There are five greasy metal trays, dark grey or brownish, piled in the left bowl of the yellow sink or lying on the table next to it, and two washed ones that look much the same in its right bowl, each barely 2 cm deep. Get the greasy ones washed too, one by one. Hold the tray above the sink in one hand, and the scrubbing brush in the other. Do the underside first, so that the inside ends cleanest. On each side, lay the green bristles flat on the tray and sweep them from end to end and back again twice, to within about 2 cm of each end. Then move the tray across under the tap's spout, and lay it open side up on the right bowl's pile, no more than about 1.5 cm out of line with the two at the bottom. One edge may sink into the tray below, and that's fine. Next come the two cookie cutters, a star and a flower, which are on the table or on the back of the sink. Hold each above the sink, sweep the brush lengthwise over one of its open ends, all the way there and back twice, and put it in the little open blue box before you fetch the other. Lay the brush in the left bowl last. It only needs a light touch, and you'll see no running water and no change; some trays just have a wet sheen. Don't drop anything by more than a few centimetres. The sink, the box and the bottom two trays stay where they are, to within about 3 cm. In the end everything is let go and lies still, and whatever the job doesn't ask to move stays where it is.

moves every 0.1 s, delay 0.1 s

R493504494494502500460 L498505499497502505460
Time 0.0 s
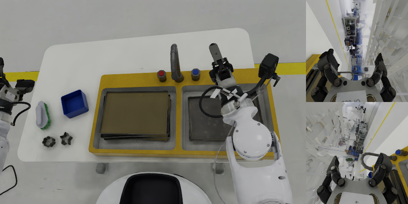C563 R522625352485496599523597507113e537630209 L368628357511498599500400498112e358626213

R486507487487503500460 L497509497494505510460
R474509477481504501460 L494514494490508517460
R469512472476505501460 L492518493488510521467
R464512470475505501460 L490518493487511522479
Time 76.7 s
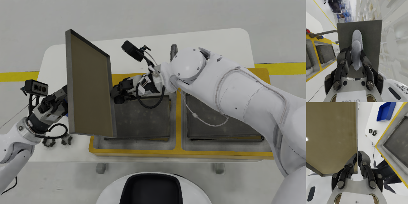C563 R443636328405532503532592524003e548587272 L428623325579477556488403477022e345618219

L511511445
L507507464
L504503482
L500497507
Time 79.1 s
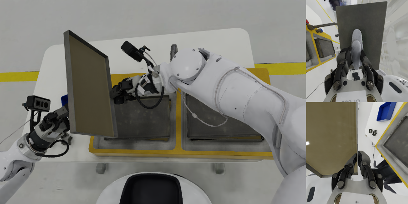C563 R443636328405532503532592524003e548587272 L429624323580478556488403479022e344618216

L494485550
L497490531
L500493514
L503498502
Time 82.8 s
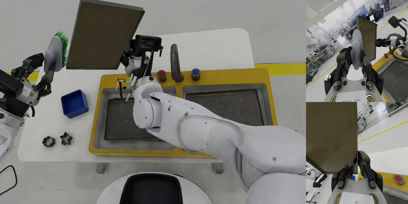C563 R457631373475488596577558527002e536605269 L420603340551488585575554463022e337611225

R513502486507514509499 L529526501523493510490
R513501484507514509499 L528526505524494509490
R514501482507515510499 L529526510524495508490
R514501481507516510499 L529526515525496507490
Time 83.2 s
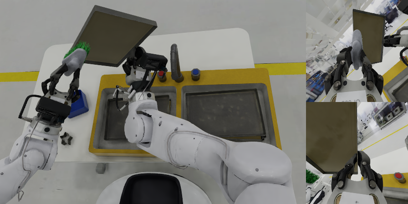C563 R463631367497475597574565519002e530613265 L431613339546464581569572493022e351622229

R510501484505513508499 L526522518520497505490
R507501487503510506499 L522518521515498504490
R505500494502505503499e493511489 L512508514508499502490e531506516
R503501499e497507492 L504503507e515504503
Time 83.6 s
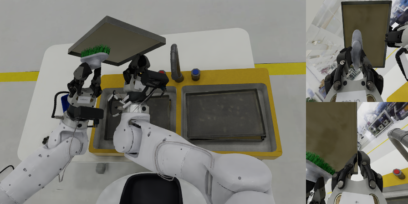C563 R466630361515469594569571513002e523619261 L441620344546446570565574515022e368628239

R505502501 L497501502
R504500501 L497502500
R503500501 L498501500
R503500501 L498501500
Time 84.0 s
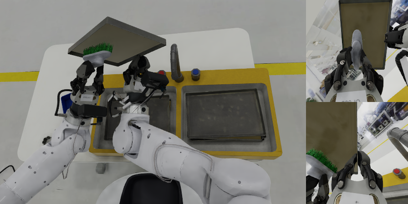C563 R466630361516469594569572512002e523620260 L442621345546445570565574516022e372629240

R503500501 L498501500
R503500501 L498501500
R503500501
R502499500
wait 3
L500499507
L500498513
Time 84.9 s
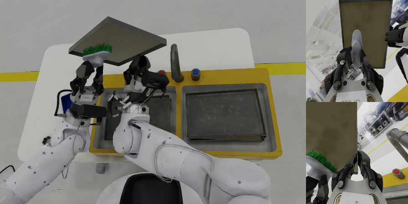C563 R467630361516469594569572512002e523620260 L441621346546446570565575516022e372629240

L498498516
L496499515
L495500511e511502503
L496500507e511503499
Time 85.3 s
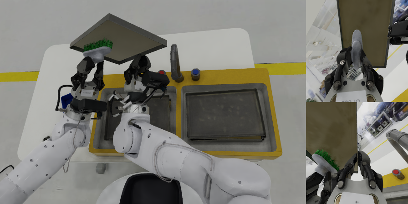C563 R467630361517469594569572512003e523620260 L441622351547446570564575515022e374629243

L504492501
L515485497
L529473491
L538467488
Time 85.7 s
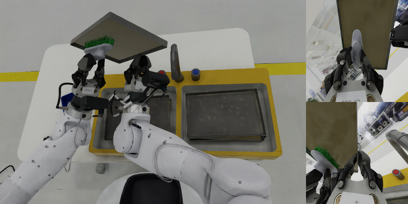C563 R467630361517469594569571512003e523620260 L444619350546446571564575516022e376630241

L539466486
L536468487e517504494
L523479492e514503495
L510488497
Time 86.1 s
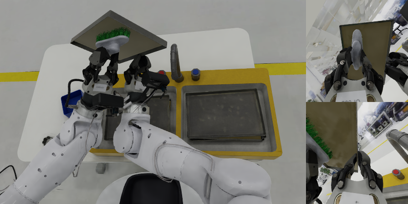C563 R467630361516469594569571512003e523620260 L458607345546446570564575516022e380631239

L492504503
L483512506
L470524511
L463529514
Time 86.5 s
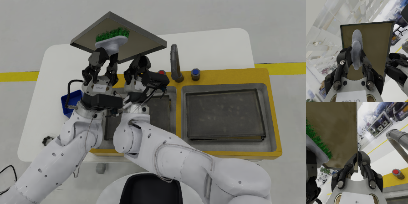C563 R467630361516469594569571512003e523620260 L454611346546445570566574515022e380631239

L461530515
L464528514
L477517509
L489507506
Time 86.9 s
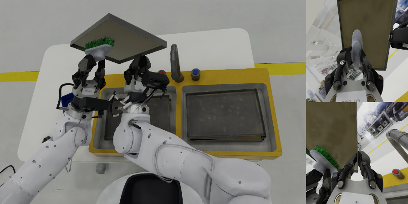C563 R467630361516469594569571512003e523620260 L441622351546446570565575515022e378630241

L506492500e508502496
L516484497e510504493
L528473491
L535468489
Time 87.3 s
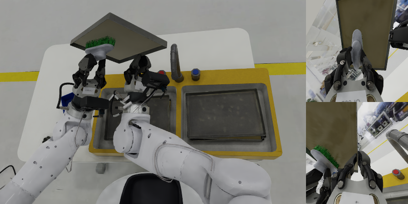C563 R467630361517469594569572512003e523620260 L446618350546446571564575516022e380631239

L539465487
L536468487
L523479491
L512488495
